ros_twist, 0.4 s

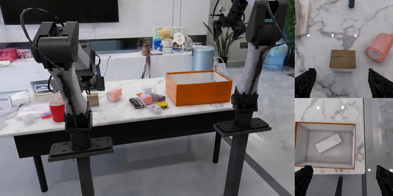R 277 -355 313, 51 1 -86, -1 -100 -1, 94. L 326 270 99, 78 -2 -62, -2 -100 1, 79. Camera -694 234 456, 90 -20 -38, -22 -97 -1

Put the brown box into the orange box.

right_twist: {linear: {x: 0.000, y: 0.000, z: 0.000}, angular: {x: 0.00, y: 0.00, z: 0.00}}
right_gripper: {position: 0.094}
left_twist: {linear: {x: 0.069, y: -0.004, z: -0.143}, angular: {x: -0.02, y: 0.00, z: -0.01}}
left_gripper: {position: 0.079}
